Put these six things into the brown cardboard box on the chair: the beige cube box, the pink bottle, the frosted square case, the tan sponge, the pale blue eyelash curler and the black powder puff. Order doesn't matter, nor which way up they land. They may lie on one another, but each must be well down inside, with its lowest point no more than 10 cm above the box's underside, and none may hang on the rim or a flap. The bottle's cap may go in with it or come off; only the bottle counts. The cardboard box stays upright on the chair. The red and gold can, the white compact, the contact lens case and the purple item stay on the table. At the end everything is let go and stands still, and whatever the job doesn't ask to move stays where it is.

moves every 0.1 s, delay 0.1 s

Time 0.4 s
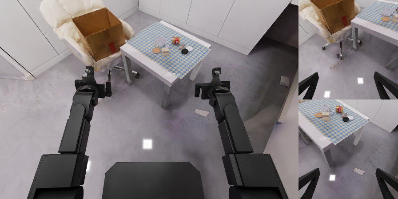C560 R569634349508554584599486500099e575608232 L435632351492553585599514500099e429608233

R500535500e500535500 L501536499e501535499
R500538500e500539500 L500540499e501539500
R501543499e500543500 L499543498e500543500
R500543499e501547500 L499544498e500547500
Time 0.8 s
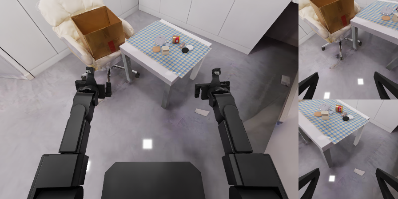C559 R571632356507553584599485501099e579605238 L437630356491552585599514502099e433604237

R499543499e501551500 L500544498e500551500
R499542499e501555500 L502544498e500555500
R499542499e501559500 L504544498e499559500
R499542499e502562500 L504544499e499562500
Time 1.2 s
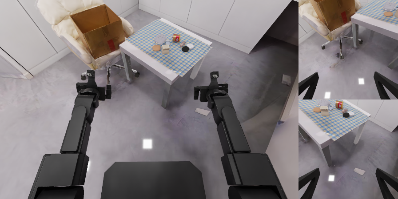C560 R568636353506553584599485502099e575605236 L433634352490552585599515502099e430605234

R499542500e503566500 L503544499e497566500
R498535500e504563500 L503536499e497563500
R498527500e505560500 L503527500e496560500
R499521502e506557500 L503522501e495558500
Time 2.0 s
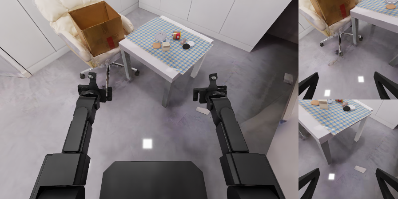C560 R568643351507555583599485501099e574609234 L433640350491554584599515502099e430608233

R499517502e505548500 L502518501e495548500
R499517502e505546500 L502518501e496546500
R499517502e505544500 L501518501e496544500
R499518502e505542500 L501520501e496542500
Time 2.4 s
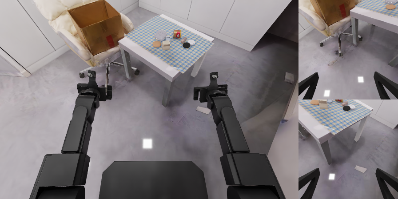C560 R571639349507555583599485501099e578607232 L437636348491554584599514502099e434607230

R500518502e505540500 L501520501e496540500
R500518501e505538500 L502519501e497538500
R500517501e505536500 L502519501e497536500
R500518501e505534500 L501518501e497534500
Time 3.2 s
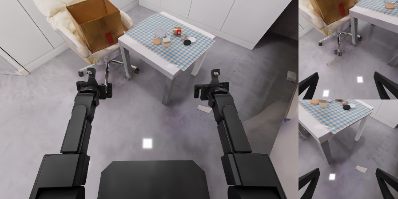C560 R570632351507555583599486501099e577604233 L437630350491554584599513502099e433604232

R501517501e503523500 L498518500e497523500
R501516501e503520500 L497517500e497520500
R500514501e502517500 L497515500e497517500
R500511501e502514500 L497512500e497514500
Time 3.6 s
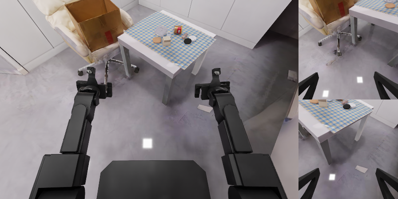C560 R575632349507555583599486500099e582605231 L442630349492554584599513501099e437605231

R500508501e502511500 L497509500e497511499
R500505501 L497506500
R500503500 L497504499
L497502499
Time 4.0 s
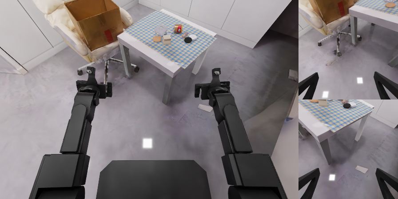C560 R571635347507554584599486501099e578609230 L438633347492553584599513502099e433608229

L497502499
L497502499
L497502499
L497502499
L497501500
R501502500 L497501500
R501502500 L498502500
R501502500 L498502500
R500502500 L498502500
L498502499
R500502500 L498502499
R500502500 L499502500
R500502500
L499502500
L499502499
L499502499
L499502500
hold
L499502500
L499502499
L499502499
L499502500
B504503497
L499502500 B508506493
L499502499 B512509490
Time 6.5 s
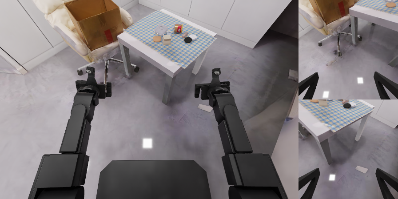C560 R571635347507554584599486501099e578609230 L438633347492553584599513502099e433608229

L500502499 B515512489
B516513489
B516513489
B517513488
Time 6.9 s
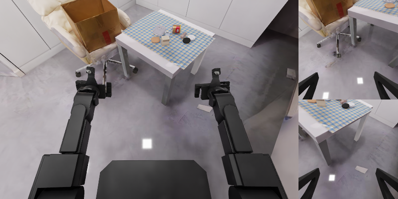C560 R567634350507554584599486501099e575607233 L434632350491553584599513502099e430607232

B517513488
B517513488
B517513488
B517513488
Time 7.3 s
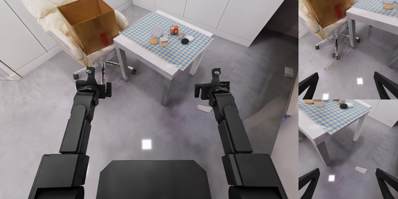C561 R573634347508554584599486500099e579608229 L440632348492553585599513501099e434607230

B516513488
B516513488
B516513489
B517513489
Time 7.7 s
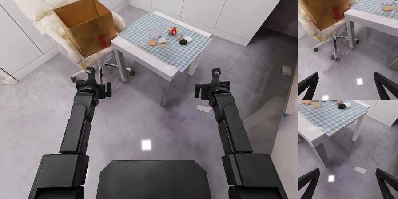C559 R570632350506554584599486502099e579606233 L437630349491553584599513503099e434605231

B517513489
B517513488
B517513488
B517513488
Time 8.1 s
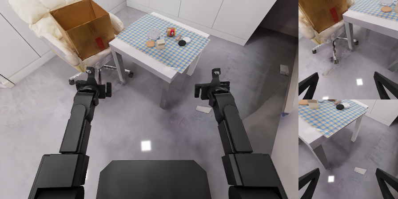C560 R571635348508554584599486500099e577608231 L438632349492553585599513501099e432608231

B516513488
B516514488
B516514488
B517514488
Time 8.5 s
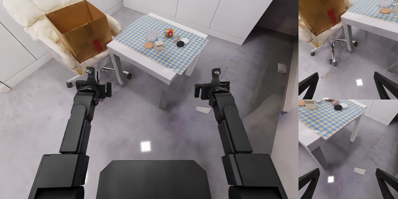C560 R571634349507554584599486501099e579607231 L438632349491553584599513502099e433607230

B517513489
B517513489
B517513489
B517513488
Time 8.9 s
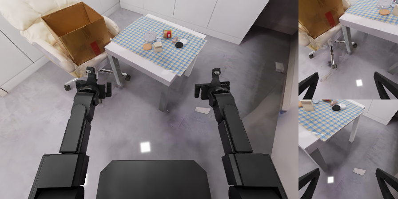C560 R573639347508554584599486500099e580612230 L440637348492553585599513501099e434612230

B516513488
B516513488
B516513488
B517513488
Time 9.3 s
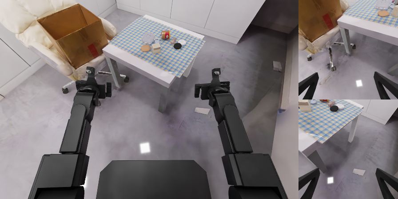C560 R571635350508554584599486500099e577608233 L437632351492553584599513501099e432608233

B517513488
B517514488
B517514489
B516514489
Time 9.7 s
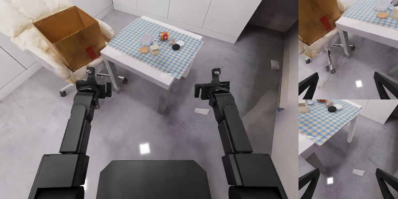C560 R572633349507554584599486501099e580607232 L439631349492553584599513501099e434606231

B516514489
B516513488
B517513488
B517513488
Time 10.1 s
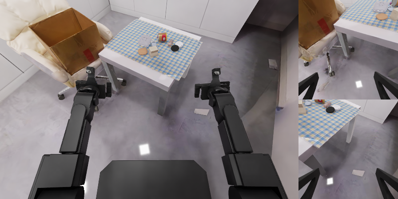C560 R573633349507554584599486501099e580607232 L439631349492553584599513501099e434606231

B517513488
B517513488
B516514488
B516514488
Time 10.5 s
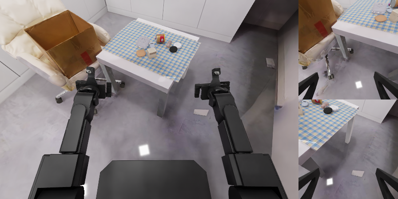C560 R572636352508554584599486500099e579609234 L439633353492553584599513501099e433609234

B516514488
B516513489
B517513489
B517513489
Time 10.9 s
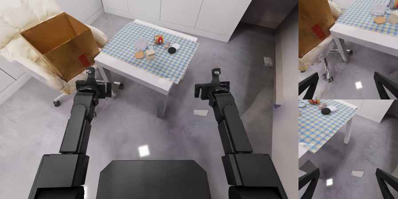C560 R572633351507554584599486500099e579606233 L439631351492553584599513501099e433606233

B517513488
B517514488
B516514488
B516514488
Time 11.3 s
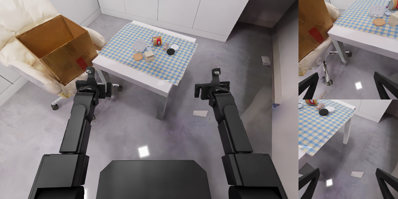C560 R572633351507554584599486501099e579606234 L439631351492553584599513501099e434606233

B516514488
B516513488
B517513488
B517513489
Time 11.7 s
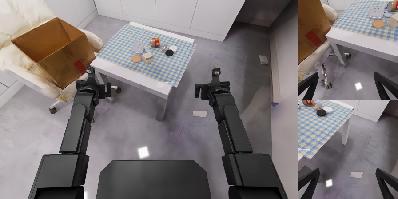C560 R571633348508554584599486500099e578606230 L438631349492553585599513501099e432606231

B517513489
B516514489
B516514488
B516514488
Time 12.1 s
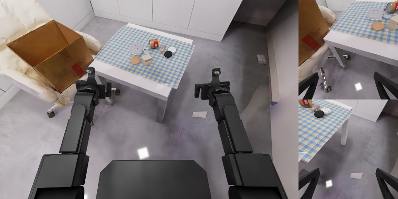C560 R571633356507554584599486500099e577606239 L437630357492553584599513501099e432606239

B516513488
B517513488
B517513488
B517514488
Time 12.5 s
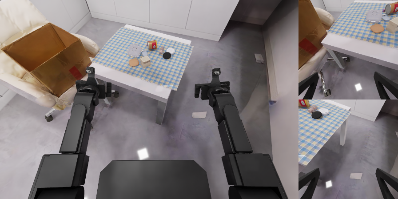C560 R568634349508554584599486500099e575607231 L435632350492553585599513501099e429607232

B516514488
B516514488
B516514489
B516513489
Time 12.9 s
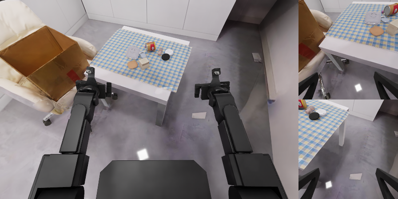C560 R572633350508554584599486500099e579606233 L439630351492553584599513501099e434606233

B516513488
B516513488
B516514488
B517514488
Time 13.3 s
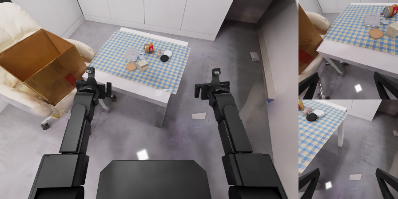C560 R577632350507554584599486501099e584605233 L443630349491553584599513502099e439605231

B517514488
B517514488
B517514489
B516513489
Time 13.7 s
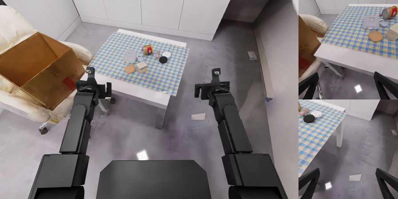C561 R573634347508554584599486500099e580608230 L440632348492553585599513501099e434607230

B516513489
B516513488
B516513488
B516514488
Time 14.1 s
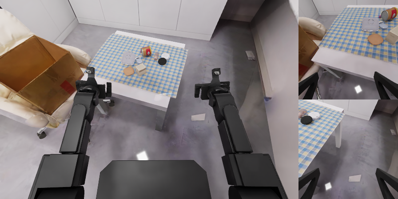C560 R573634350507554584599486500099e579607232 L439631351492553584599513501099e434606232

B516514488
B516514488
B516514488
B516514488
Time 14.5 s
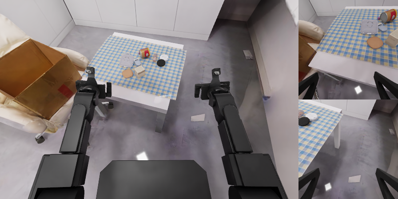C560 R570638347507554584599486500099e577611229 L437636347492553584599513501099e432611229

B516514488
B516514488
B516513489
B516513489
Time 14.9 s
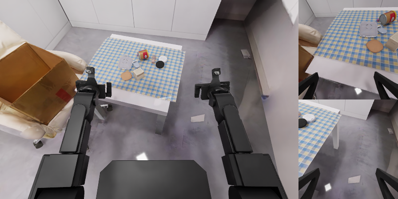C560 R570632350507554584599486501099e577605233 L436629350491553584599513502099e432605232

B516513489
B516514488
B516514488
B516514488
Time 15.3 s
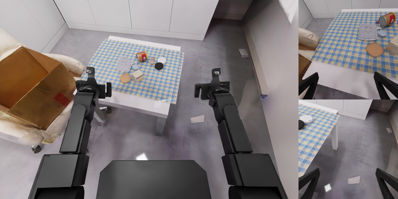C560 R569633351507554584599486500099e576607233 L436631352492553584599513501099e431606234

B517514488
B517514488
B517514488
B516514488
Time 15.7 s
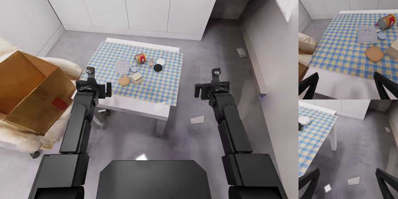C560 R573633350507554584599486500099e579606232 L439630350492553584599513501099e434606232

B516514488
B516513489
B516513489
B516513489
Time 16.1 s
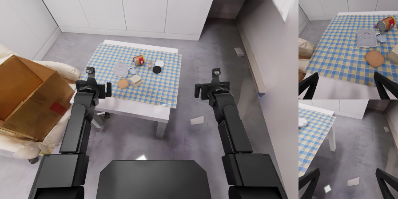C561 R573633348507554584599486501099e580607230 L440631348491553584599513502099e435606230

B516514488
B516514488
B516514488
B516514488
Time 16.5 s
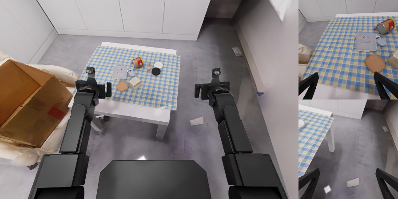C560 R572631353507554584599486500099e579604236 L439629354492553584599513501099e434604236

B516514488
B516514488
B516514489
B516513489
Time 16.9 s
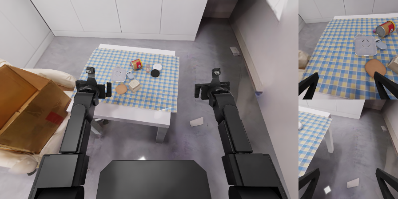C560 R569633351508554584599486500099e575606233 L435631352492553584599513501099e430606233

B516513489
B516513488
B516514488
B516514488
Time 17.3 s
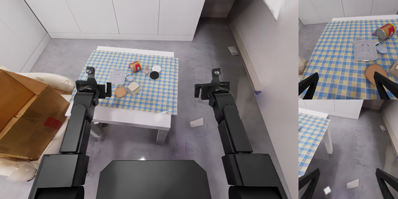C560 R576635348508554584599486500099e582608230 L442633349492553584599513501099e437608231

B516514488
B516514488
B516514488
B516514488
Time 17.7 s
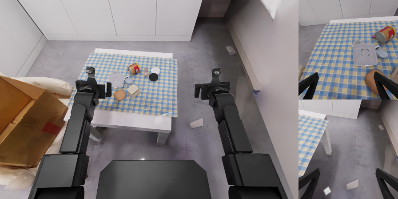C560 R571628350506554584599486501099e579601233 L438626349491553584599513502099e434601231

B516514489
B515514489
B515513489
B515513488
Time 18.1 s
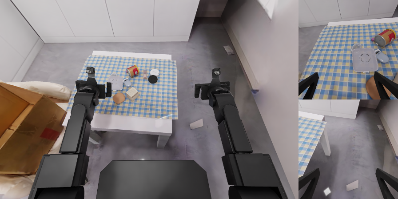C560 R571633351507554584599486501099e578606233 L437630351492553584599513501099e433606233

B516513488
B516514488
B516514488
B516514488
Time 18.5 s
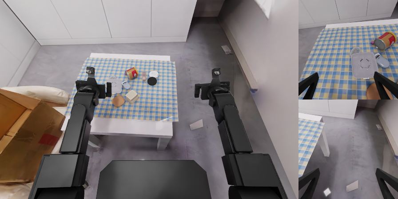C560 R573634349507554584599486501099e580607232 L440632349492553584599513502099e435607231

B516513488
B516513488
B517513488
B517513489
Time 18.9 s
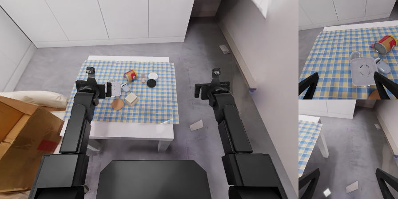C559 R568632347507554584599486500099e575606230 L435630348492553584599513501099e429605230

B517513489
B517513488
B517512488
B513509492
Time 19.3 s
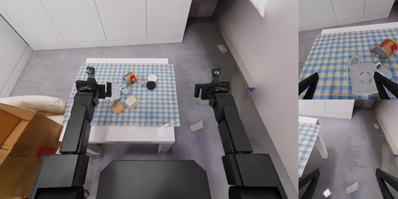C560 R573635347507554584599486500099e580609230 L440633348492553584599513501099e434608230

B509506495
B505503498
hold
hold
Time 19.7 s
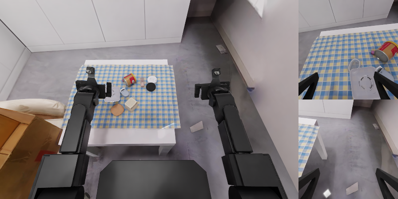C560 R574637345509554584599486499099e579610228 L441635348493553585599513500099e434610230

hold
L507501496498503500478
L515501492496505500478
L530501485492512501488
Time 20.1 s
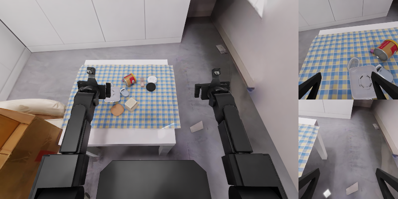C560 R574637345509554584599486499099e579610228 L442636347494555583599513498082e434610230

L541499481488518501500
L545498479485524502500
L543499479483527502500
L539502481484526502500
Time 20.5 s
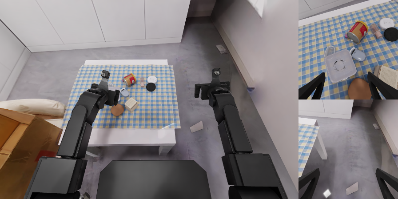C560 R574637345509554584599486499099e579610228 L459640336516573566594510467075e431609229

L537501487486524502500
L531505490489518502500
L525510492492512502500
L517513492494507501500
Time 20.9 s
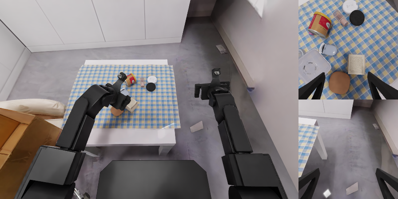C560 R574637345509554584599486499099e579610228 L473641329530584544580503440075e427607236

L515511494495505500500
L509505499497503499500
L506501503
L504500504
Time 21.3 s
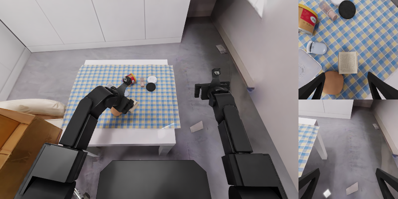C560 R574637345509554584599486499099e579610228 L476644326532587538576500435075e427607237

L504500503
L504500502
L504500502
L504500503
L504500502
L504500502
L504500502
L504500502
L504500502
L503500503
L503500502
L503500501
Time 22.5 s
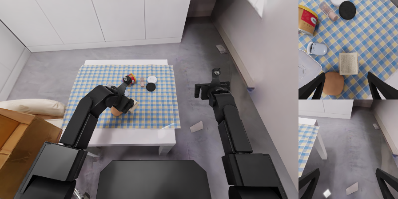C560 R574637345509554584599486499099e579610228 L476644327532587538576500435075e427607238

L503501500
L503500500
L503501500
L503501500
L503501500
L503501500
L503501500
L503500500
L503500500
L502500500
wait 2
L504507502501499500500
L506513503501498500500
L508525503499497501500
L507531504499497501500
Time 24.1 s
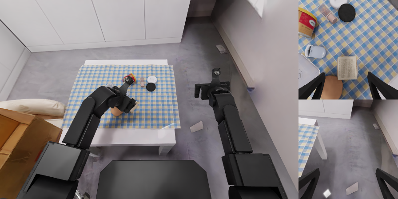C560 R574637345509554584599486499099e579610228 L478647328532586540577501436075e429607239

L505531503
L502528503
L500521503
L500517502
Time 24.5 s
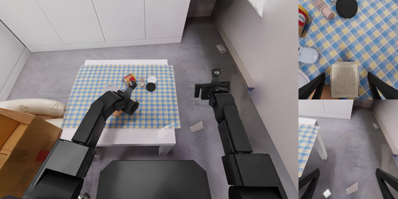C560 R574637345509554584599486499099e579610228 L481656330532586540578500437075e432608240

L500510501
L499506500
L499502501500500500494
L499501501500500500494
